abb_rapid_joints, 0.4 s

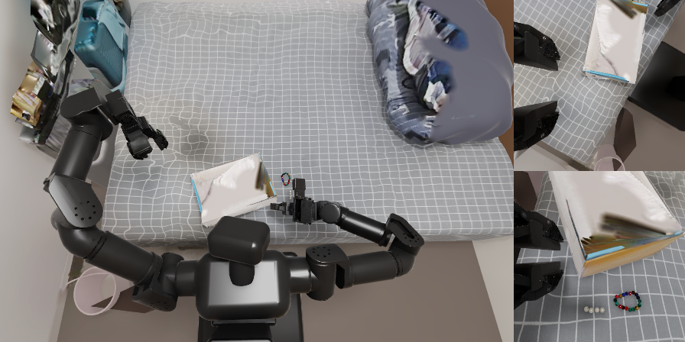R joints -42 -80 68 -140 -127 18 -44, 301 -138 138, 31 40 -86, 7 -91 -40, 18. L joints -158 37 -162 -75 52 -56 -92, 425 325 484, -10 -3 -99, -49 87 2, 50. Camera 7 -39 1360, 36 -1 -93, -2 -100 0
T_ROB_R: MoveAbsJ [-42.0,-80.3,68.3,-140.2,-126.7,18.0,-44.0], vmax, fine, tool0;
T_ROB_R: g_MoveTo 18.1;
T_ROB_L: MoveAbsJ [-158.0,37.1,-161.9,-74.9,52.2,-55.7,-92.4], vmax, fine, tool0;
T_ROB_L: g_MoveTo 49.5;

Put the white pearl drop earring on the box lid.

T_ROB_R: MoveAbsJ [-45.4,-77.2,63.6,-133.0,-131.3,29.2,-52.1], vmax, fine, tool0;
T_ROB_R: g_MoveTo 18.2;
T_ROB_L: g_MoveTo 50.4;
